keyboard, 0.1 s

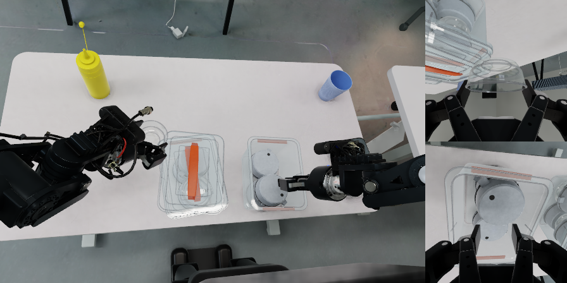R 320 678 161, -21 95 23, -97 -17 -18, 46. L -36 654 258, 47 71 52, -74 0 67, 80. Camera 851, 16 92 35, 99 -17 0

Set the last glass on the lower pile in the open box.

R> d3 r2 w1 j1 x6 L> d9 x10
